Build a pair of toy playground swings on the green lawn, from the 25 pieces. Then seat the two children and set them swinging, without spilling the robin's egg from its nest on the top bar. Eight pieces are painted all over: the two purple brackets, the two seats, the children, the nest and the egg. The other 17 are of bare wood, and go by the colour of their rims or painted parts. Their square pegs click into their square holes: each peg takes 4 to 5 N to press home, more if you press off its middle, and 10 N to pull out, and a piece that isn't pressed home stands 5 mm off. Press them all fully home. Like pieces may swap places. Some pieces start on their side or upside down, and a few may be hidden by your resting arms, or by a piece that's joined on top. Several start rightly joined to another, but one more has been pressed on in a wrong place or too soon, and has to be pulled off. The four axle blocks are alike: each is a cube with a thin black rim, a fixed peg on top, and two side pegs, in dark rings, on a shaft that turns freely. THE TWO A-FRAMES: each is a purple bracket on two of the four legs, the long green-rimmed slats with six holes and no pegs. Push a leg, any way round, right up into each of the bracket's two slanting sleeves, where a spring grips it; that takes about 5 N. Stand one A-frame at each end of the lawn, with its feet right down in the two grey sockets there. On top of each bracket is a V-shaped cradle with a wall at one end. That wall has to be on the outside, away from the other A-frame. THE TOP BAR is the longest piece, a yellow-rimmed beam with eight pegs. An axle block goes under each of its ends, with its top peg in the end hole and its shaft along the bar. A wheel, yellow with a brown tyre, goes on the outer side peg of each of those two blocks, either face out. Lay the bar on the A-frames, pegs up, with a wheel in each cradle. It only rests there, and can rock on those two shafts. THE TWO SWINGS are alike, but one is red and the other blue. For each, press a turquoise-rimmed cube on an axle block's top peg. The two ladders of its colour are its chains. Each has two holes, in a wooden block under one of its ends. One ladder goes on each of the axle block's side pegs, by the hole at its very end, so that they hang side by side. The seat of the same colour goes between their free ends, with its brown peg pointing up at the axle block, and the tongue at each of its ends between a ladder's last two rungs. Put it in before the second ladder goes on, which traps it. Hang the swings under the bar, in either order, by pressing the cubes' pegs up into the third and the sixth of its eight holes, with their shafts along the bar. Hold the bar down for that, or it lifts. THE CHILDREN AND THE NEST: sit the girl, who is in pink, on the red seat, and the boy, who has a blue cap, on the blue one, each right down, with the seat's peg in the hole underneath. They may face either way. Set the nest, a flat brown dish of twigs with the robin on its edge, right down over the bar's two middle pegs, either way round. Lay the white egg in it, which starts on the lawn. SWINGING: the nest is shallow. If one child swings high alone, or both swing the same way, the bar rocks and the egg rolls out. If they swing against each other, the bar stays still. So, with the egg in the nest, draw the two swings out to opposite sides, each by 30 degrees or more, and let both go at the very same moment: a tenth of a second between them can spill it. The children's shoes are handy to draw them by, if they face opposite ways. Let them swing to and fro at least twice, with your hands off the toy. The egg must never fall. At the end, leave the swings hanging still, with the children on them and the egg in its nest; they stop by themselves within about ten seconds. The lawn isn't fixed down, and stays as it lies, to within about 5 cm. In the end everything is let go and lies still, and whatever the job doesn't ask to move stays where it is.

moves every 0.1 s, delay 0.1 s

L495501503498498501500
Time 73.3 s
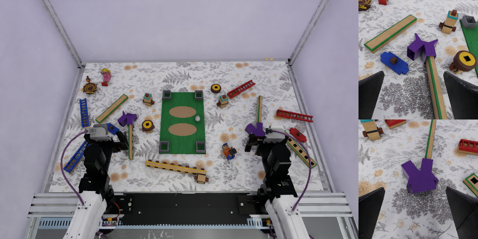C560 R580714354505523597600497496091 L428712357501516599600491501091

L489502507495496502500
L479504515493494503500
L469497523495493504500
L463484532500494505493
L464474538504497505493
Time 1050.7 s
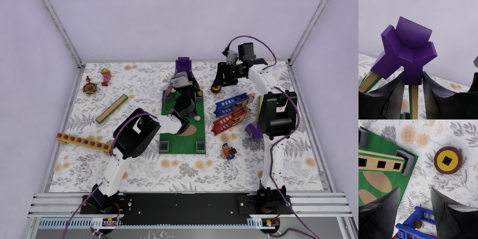C560 R540715421442571541581545536045 L505688416490475596593463500025

L499494500
L499494500
L499494500
L499494500
L499494500
L499494500
L499494500
L500495500
L500495500
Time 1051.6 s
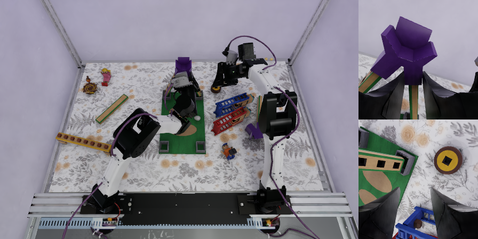C560 R540715421442571541581545536045 L505688416490475596594465501025

L500495500
L500495500
L500495500
L500495500
L500495500
L500496500
L501496500
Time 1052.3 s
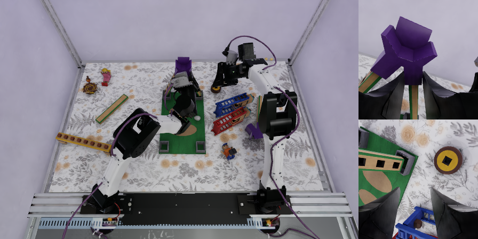C560 R540715421442571541581545536045 L505688416490475596594465500025

L501496500
L501497500
L500497500
L500498500
L500498500
L500498500
L498501502
L496505503
L497508502
L498511501
L498515502
L498519502
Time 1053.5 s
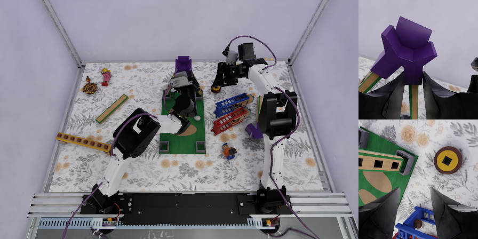C560 R540715421442571541581545536045 L505686416490472596593463499025

L498523502
L498526503497500502490
L498538503494499505490
L497549503491498508490
L495557503489498510490
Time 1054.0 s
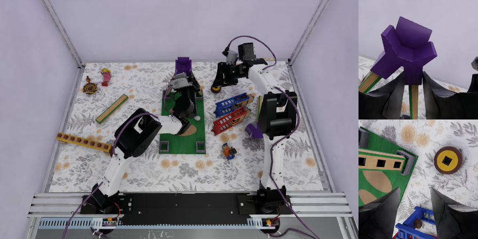C560 R540715421442571541581545536045 L505689417490473596593463499025

L493561502487497512490
L491563501485496513490
L490564500484496514490
L490562500484496513490
L490562500484496513490
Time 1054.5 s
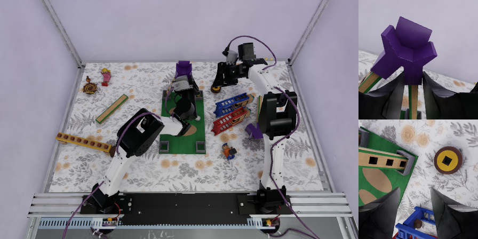C560 R540715421442571541581545536045 L505694417491475596594465500025

L490562500484496513490
L490562500484496513490
L490562500484496513490
L491559501485496513490
L494557501485497514490
L494557501485497514490
L494557501485497514490
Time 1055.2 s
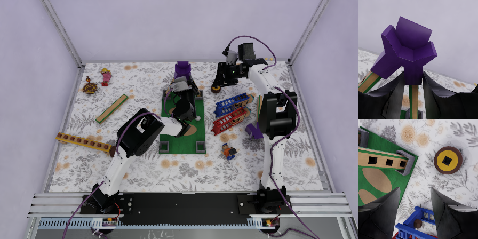C560 R540715421442571541581545536045 L504694416490474596593464500025

L494557502485497514490
L496538502490498509490
L499518502495499505490
L500502501499500501490
L501488500502501498490
L501492501501501499490
L500496501500500500490
L500496501
L500496501
L500496501
L500496501
L500496501
L500497501
L500497501
L501497501
L500497501
L500497501
L500497501
L500497501
L500497501
L500497501
L501497501
L500497501
L500497501
L500497501
L500497501
L500497501
L500497501
L500497501
L500497501
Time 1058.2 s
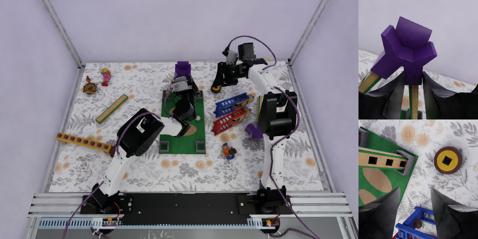C560 R540715421442571541581545536045 L505694417490474596593464500025

L500497500
L500498500
L500498500
L500498500
L500497500
L500497500
L500497500501501500514
L500497500501501500512
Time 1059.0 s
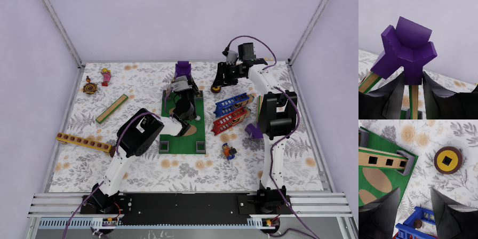C560 R540715421442571541581545536045 L505694417490475596593464500025

L500497500501501499511
L499495499
L499493498502500498500
L499493498503500498500
L499492498503500498500
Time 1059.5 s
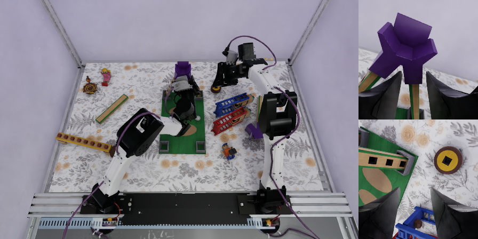C560 R540715421443571541581545536045 L505695417491476597594466501036

L498492498503500497500
L498492498503500497500
L499492498503500497500
L500492494503500497500
L501492490503501497500
L501492486503501497500
L501492481503501497500
L500492475503500497500
L499491471503500497500
L496486466503499497500
L493482465503499497500
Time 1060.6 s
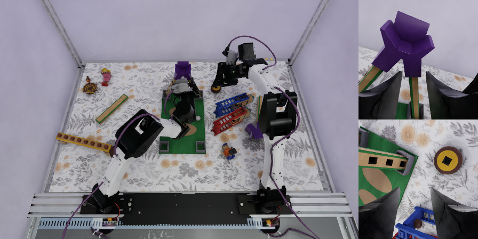C560 R540715421443571541581545536045 L506695412493477597594467499036

L491481470504498496500
L488476467504497496500
L485474462503497496500
L487482468502497498500
L491485478502498497500
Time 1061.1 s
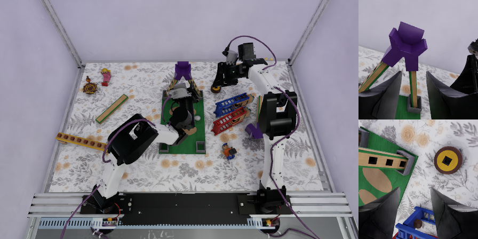C560 R540715421443571541581545536045 L503687401493476597594466498036

L493493489502498497500
L494504493
L494506493
L494505494
L494505494
L494505494
L494505494
L494505494
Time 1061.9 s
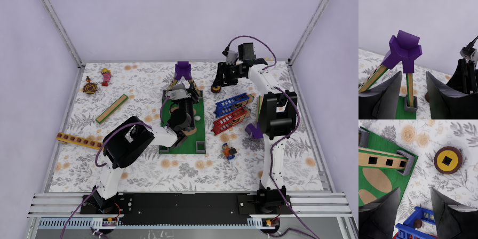C560 R540715421443571541581545536045 L503684399493474596594465497036

L495503494
L497500496
L499498497
L500498498
hold
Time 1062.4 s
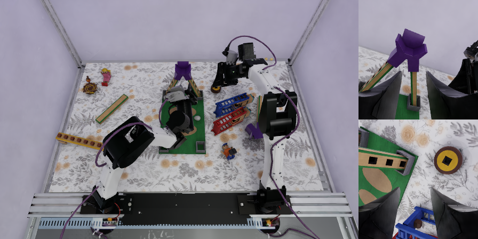C560 R540715421443571541581545536045 L501685398491474596593464499036

hold
hold
hold
hold
hold
hold
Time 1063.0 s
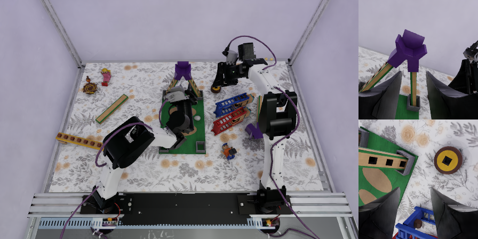C560 R540715421443571541581545536045 L502685398491474596593464499036

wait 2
R505493494499503498500 L497502502500500504500
R511485488499505496500 L494502503500500508500
R520479479498509493500 L488504503499502513500
R526474473498512492500 L485504503499504516500
R531476472497513491500 L483502504500505517500
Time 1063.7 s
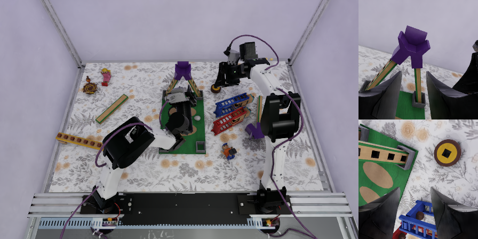C560 R543709416447573544585541533045 L499688397494475597596473499036

R535484471496514490500 L479504507499506518500
R539493470495515490500 L478509507498507519500
R538501467493515490500 L477513507496507519500
R538503466494515490500 L474514507495508518500
R538503467495515490500 L472516507494509518500
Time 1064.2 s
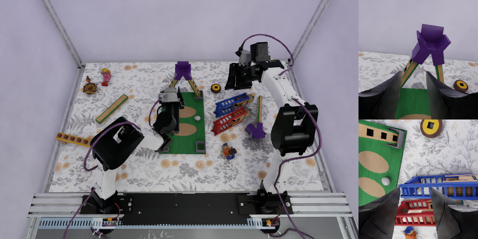C560 R554701404462578549593532521045 L488690398502478597600492496036

R537505467495515490500 L472517506494509518500
R538508468495515490495 L470519506493510517509
R539512469495515490495 L469521506492511516509
R538516468495514490500 L468523505491511515506
R538520468495514490500 L467523505491511514505
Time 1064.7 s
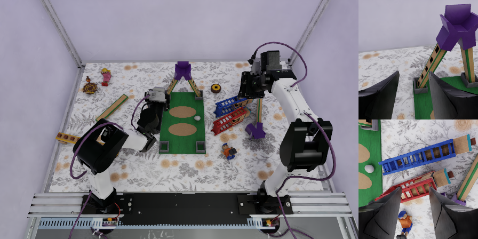C560 R567701390478583551597522506040 L472696400512487598599510489045

R537521469496514489500 L468524504490512513500
R536521473497514490500 L470525503490512511500
R536524476498514489500 L469524503490513510505
R536526479499515489500 L470524503490513508500
R534528480499515489500 L472524502490513508500
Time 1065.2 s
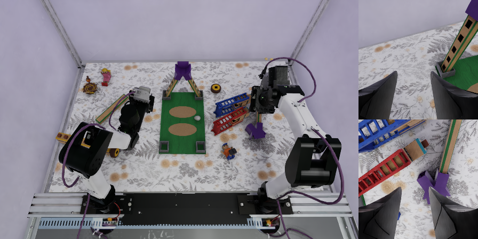C560 R578708376494587549599511493040 L456703401521500598596521479053

R530526485499513490500 L471524501489513506500
R526523491500512491500 L470524500489513505500
R522520496501510493500 L472522499489513504500
R517514500501508495500 L471522499489513503509
R513508503501506496500 L472522500489514502508
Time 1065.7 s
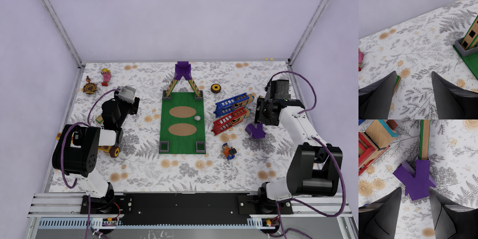C560 R584716369506588546599502483040 L441711402529514595592524468055

R510503505502505497500 L474518502491513501506
R508503504501504498500 L471517505492513499500
R507504503501504498500 L471519506491514498500
R507505502500504498500 L471521505490514497500
R507506502500504498500 L474519504491514495500
